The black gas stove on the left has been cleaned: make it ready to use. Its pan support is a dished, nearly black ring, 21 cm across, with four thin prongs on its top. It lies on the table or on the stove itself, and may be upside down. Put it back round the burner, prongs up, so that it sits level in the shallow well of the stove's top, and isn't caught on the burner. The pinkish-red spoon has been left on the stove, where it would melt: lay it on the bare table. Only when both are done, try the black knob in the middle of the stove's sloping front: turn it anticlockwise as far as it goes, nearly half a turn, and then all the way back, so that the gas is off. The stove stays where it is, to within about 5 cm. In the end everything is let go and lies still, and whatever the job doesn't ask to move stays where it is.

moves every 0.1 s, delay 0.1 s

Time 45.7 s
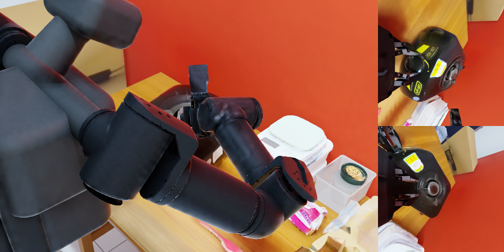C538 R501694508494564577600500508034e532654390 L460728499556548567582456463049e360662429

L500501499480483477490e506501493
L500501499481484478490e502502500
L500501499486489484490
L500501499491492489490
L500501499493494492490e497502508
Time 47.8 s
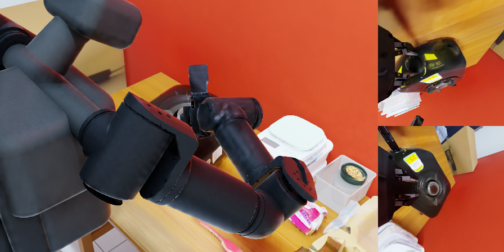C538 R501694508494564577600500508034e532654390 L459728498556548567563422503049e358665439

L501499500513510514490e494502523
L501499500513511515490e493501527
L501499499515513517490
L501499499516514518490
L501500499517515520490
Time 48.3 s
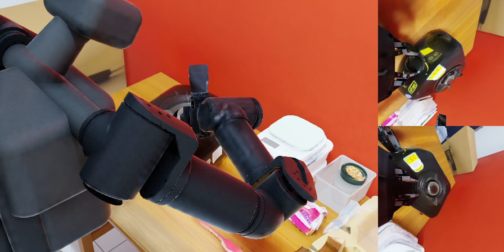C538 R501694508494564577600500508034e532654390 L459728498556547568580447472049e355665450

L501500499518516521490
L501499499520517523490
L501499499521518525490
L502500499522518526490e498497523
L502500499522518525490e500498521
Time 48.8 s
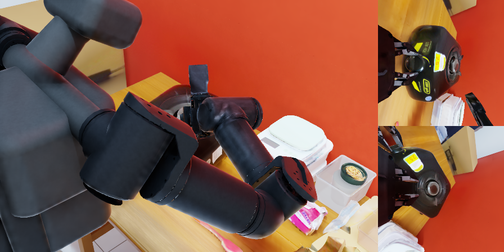C538 R501694508494564577600500508034e532654390 L459728498556547568578499437049e352664463

L501500499521518525490
L502500499521519525490
L502500499521519526490
L502500499521518526490
L502500499521518525490
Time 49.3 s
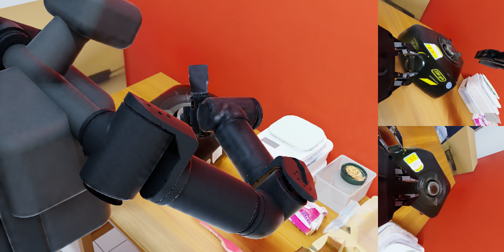C538 R501694508494564577600500508034e532654390 L459728499556546568542556428049e355664475

L502500499521518525490
L502500499520517524490e521509519
L502500499519516522490
L502500498514512516490
L502500498510509512490
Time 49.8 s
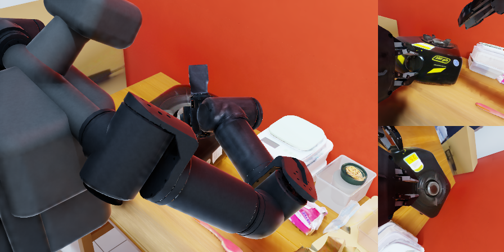C538 R501694508494564577600500508034e532654390 L459728499556546569492585449049e364667485

L502500499507507509490
L502500499506506507490
L502500499505505506490
L502501499505505506490
L502501499505505506490
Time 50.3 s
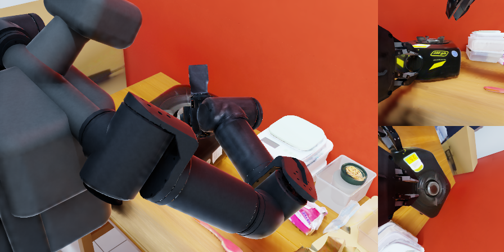C538 R501694508494564577600500508034e532654390 L459728499556546568474588461049e371669491

L500500500500500500490
L500500500500500500490
L499499500
hold
hold
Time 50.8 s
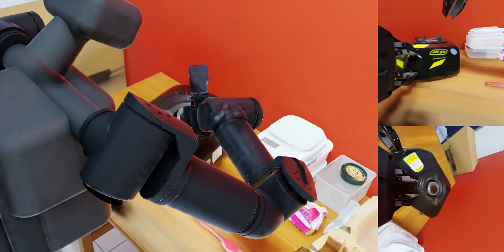C538 R501694508494564577600500508034e532654390 L460728499556546568470589464049e373669493

hold
L499500500500500500525
L499500500500500500525
L500500500500500500522
L501499499500500500507
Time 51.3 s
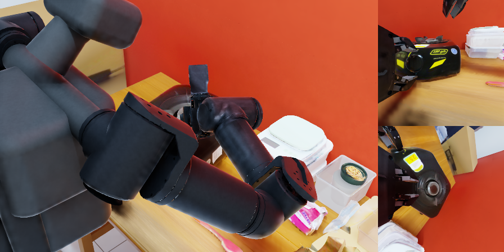C538 R501694508494564577600500508034e532654390 L459728499556547568470589465069e373669493

hold
hold
hold
L494494492
L488490485
L485491482
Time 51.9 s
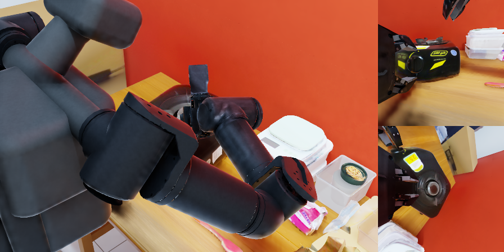C538 R501694508494564577600500508034e532654390 L458725498557545569471589465073e372669492

L488499487
L488501487
L491497492
L490498490
L491498492
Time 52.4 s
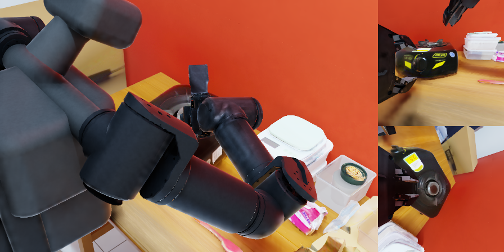C538 R501694508494564577600500508034e532654390 L454722492557546568471589465073e366669484

L492499493
L494499494
L495499495
L495499495
L495498495
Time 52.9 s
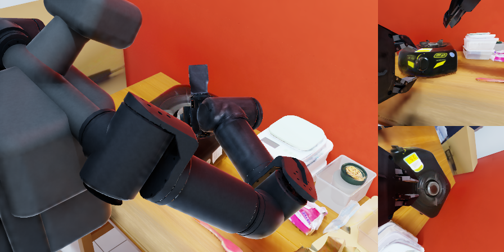C538 R501694508494564577600500508034e532654390 L452721490557546568470589465073e363668481

L496500495
L497501497
L498501499e495499493
L498501500e495499494
L497503500
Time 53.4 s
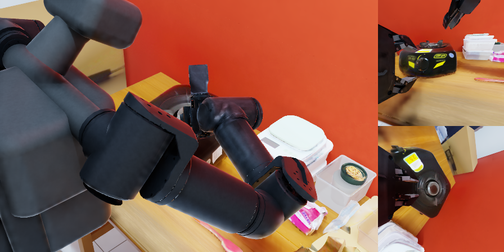C538 R501694508494564577600500508034e532654390 L451720488557546568470589465073e362668479

hold
hold
hold
hold
hold
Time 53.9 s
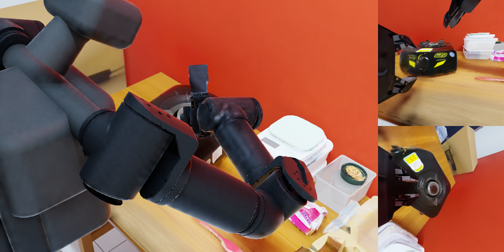C538 R501694508494564577600500508034e532654390 L451720488556546568470589465073e361668479

hold
hold
hold
hold
hold
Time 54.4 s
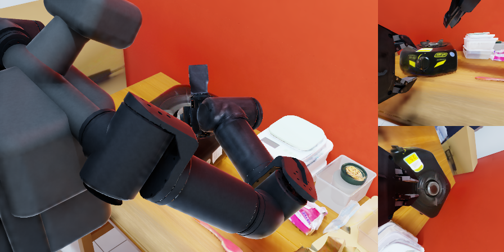C538 R501694508494564577600500508034e532654390 L451721488556547568470589465073e361668478

hold
hold
hold
hold
hold
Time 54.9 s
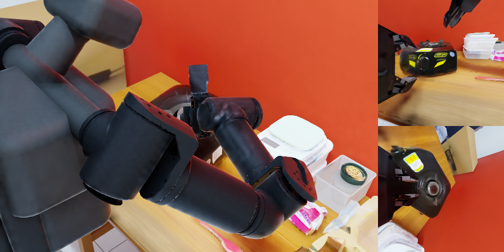C538 R501694508494564577600500508034e532654390 L451721488556547568470589465073e361668478

hold
hold
hold
hold
hold
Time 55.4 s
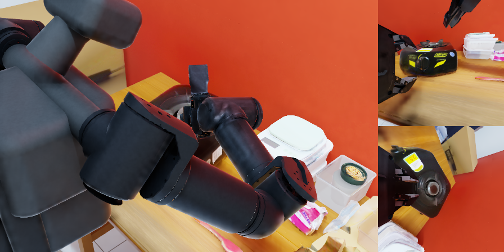C538 R501694508494564577600500508034e532654390 L451721488556547568470589465073e361668478

done
